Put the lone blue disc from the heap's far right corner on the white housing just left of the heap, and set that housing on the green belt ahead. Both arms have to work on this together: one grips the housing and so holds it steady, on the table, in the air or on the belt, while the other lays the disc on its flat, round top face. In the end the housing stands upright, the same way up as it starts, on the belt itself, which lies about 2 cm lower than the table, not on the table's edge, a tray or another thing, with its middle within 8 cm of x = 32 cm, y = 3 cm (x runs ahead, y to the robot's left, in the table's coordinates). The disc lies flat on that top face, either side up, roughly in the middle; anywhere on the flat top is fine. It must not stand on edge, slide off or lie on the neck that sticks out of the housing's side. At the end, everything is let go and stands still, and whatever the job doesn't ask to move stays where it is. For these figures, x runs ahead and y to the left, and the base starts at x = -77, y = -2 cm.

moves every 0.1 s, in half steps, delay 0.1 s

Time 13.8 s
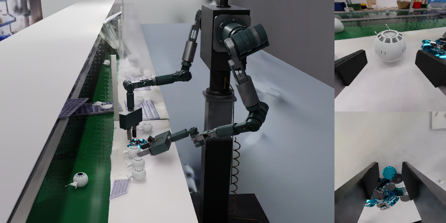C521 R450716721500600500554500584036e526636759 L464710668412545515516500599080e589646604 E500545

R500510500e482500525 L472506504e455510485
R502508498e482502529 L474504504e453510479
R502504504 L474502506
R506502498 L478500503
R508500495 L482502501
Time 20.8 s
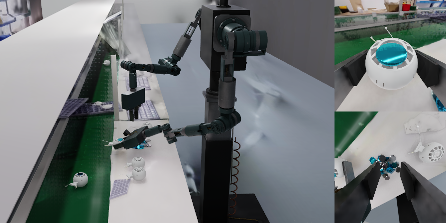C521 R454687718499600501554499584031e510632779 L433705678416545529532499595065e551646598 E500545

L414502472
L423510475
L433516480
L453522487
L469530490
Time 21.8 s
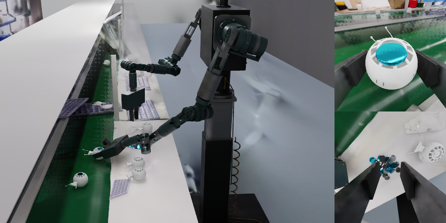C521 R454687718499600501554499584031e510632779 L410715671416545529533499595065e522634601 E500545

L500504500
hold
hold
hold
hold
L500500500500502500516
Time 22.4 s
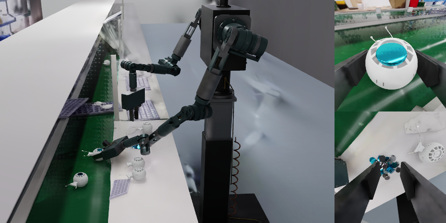C521 R454687718499600501554499584031e510632779 L410716671416545529532499595065e521634601 E500545

L500500500500502500516
L500500498500500500505
hold
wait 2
L508494493
L517488483
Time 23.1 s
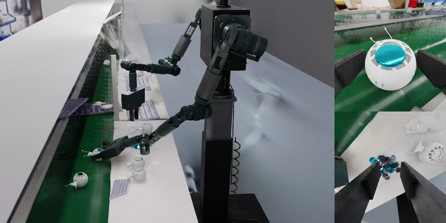C521 R454687718499600501554499584031e510632779 L410715671416545530533499594080e523634600 E500545

L533478484
L543472483
L553456485
L561450480
L551452483
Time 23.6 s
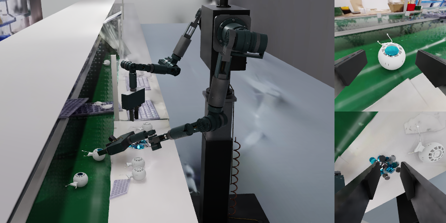C521 R454687718500600501554499584031e510632779 L420706667416545530533499594080e538643591 E500545

L543464487
L522480493
L506498500
hold
hold
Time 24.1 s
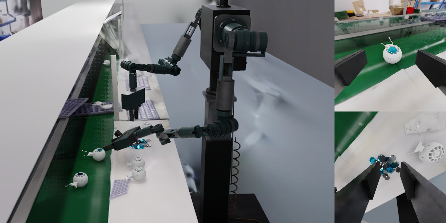C521 R454687718500600501554499584031e510632779 L426700664416545530533499594080e547645584 E500545

hold
hold
hold
hold
hold
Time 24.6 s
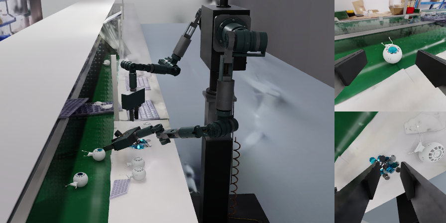C521 R454687718500600501554499584031e510632779 L426700664416545530533499594080e547645584 E500545

hold
hold
hold
hold
hold
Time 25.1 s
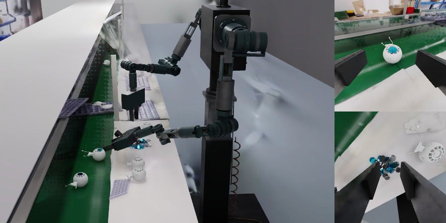C521 R454687718500600501554499584031e510632779 L426700664416545530533499594080e547645584 E500545

hold
hold
hold
hold
hold
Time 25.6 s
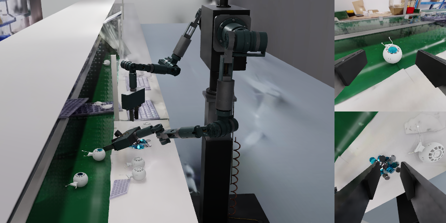C521 R454687718500600501554499584031e510632779 L426700664416545530533499594080e547645584 E500545

done
